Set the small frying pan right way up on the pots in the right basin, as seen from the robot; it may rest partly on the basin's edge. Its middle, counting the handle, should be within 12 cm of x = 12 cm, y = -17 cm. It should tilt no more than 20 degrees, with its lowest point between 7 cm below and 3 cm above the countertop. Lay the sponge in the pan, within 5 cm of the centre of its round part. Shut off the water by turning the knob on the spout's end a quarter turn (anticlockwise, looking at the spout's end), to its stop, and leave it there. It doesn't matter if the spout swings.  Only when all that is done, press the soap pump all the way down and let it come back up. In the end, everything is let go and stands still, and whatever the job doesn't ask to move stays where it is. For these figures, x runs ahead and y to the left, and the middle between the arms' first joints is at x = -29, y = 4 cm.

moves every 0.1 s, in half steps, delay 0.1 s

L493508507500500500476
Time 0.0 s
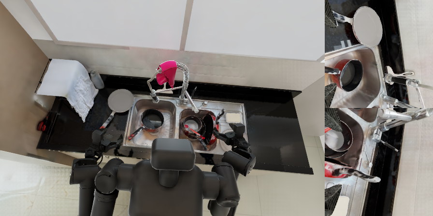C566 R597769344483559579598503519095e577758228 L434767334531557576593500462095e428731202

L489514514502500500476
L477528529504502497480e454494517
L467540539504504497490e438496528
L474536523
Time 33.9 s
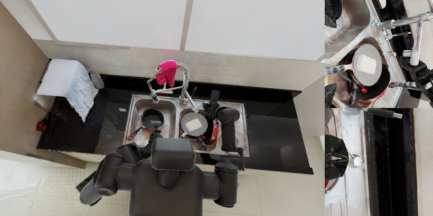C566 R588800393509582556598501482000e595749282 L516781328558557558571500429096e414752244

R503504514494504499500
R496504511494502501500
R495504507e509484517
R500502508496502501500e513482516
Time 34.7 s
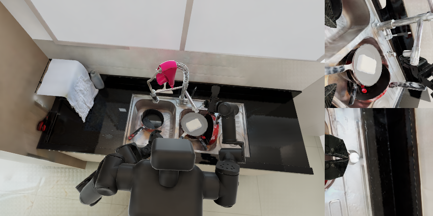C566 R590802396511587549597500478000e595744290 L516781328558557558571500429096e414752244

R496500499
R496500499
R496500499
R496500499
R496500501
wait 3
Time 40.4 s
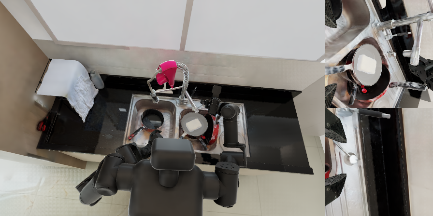C566 R589791394512583555598500478060e597746286 L516781328558557558571500429096e414752244

hold
hold
hold
hold
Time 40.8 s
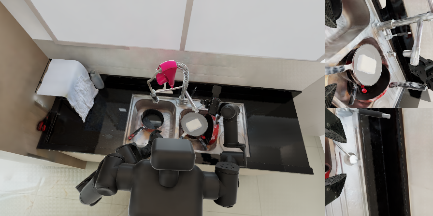C566 R589791394512583555598500478060e597746286 L516781328558557558571500429096e414752244

hold
hold
hold
hold
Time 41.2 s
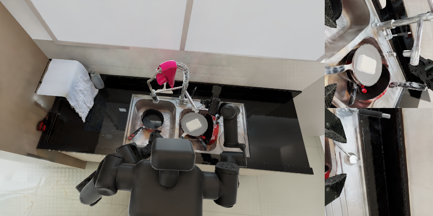C566 R589791394512583555598500478060e597746286 L516781328558557558571500429096e414752244

done
